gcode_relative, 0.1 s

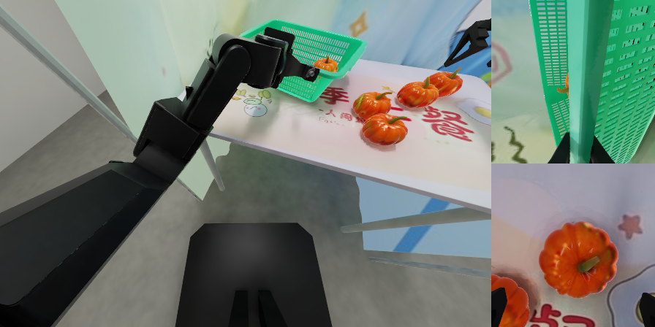R 643 -594 100, 22 -9 -97, -15 -99 6, 99. L 653 -70 104, 86 -39 -32, -25 21 -95, 12. Base. Camera 218 28 288, 50 0 -87, -1 -100 0

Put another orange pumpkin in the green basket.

T1 G91 G1 X-1.8 Y-2.4 Z-0.8 A0.0 B0.0 C-0.2 S100.0
T2 G91 G1 X0.0 Y0.0 Z0.0 A0.0 B0.0 C0.0 S8.6
